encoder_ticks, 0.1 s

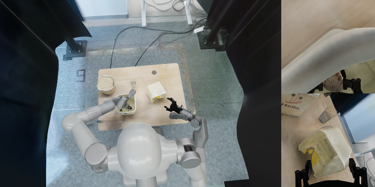R joints -36 21 25 -118 -15 -27 53, 331 -220 189, 65 64 -40, 68 -26 68, 70. L joints -63 34 100 -94 -112 47 43, 366 107 24, 11 -8 -99, -56 -83 0, 33. Camera 79 -2 1292, 30 -1 -95, -7 -100 -1
1633,2286,2334,711,1876,1740,2649,70,1329,2438,3191,976,778,2584,2541,33

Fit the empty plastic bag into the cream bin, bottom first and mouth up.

1645,2276,2320,731,1840,1698,2618,70,1299,2459,3178,931,724,2602,2583,0
